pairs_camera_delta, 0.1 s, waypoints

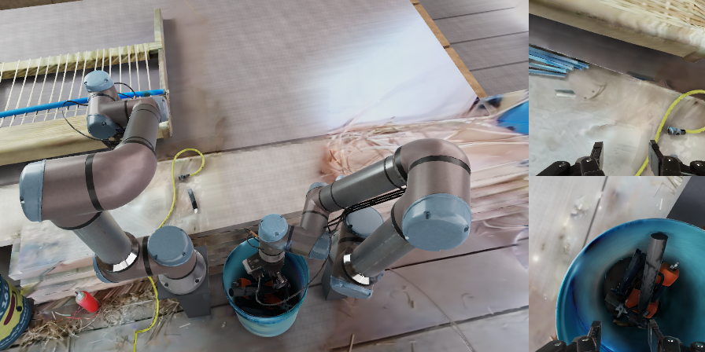R 23 329 1300, 0 64 77, -49 -67 55, 50. L -474 -102 1402, 0 55 83, 88 -40 26, 49. Camera 1363, 0 -55 -83

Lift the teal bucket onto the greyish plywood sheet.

R: position x=+30 y=+59 z=-25 rotation rx=+2.5 ry=+0.8 rz=+0.2 grip=+1 | L: position x=+0 y=+0 z=+0 rotation rx=+0.0 ry=+0.3 rz=+0.7 grip=+1
